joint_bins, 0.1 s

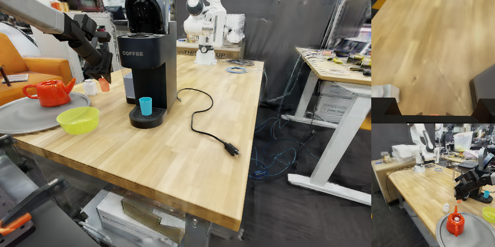R joints 23 143 118 -20 -1 -1, 574 240 83, 65 29 -70, 40 -92 0, 35. Camera 130 -445 323, 73 46 -51, 54 -84 2

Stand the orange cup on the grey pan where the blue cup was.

130 118 114 128 129 129 96
